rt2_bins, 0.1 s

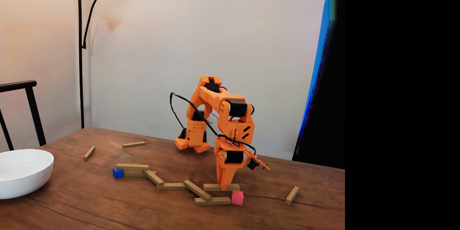R 235 106 45, 0 -2 -100, -92 -39 1, 11. Camera 635 88 275, -94 -23 -24, -26 96 8

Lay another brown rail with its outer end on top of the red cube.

0 128 128 127 128 128 128 255
